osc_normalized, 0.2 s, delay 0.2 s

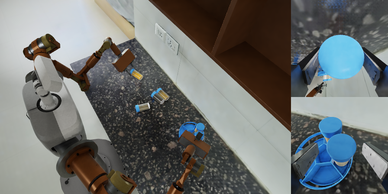R 562 -339 115, 73 31 -61, 37 -93 -3, 58. L 493 317 63, 32 -53 -79, 92 37 13, 47. Camera 73 -543 1185, 29 46 -84, 85 -52 0

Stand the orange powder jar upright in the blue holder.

[-0.121, 0.019, -0.050, 0.413, 0.194, -0.201, -0.35, 0.042, -0.278, 0.141, 0.170, -0.289, -0.354, 0.98]
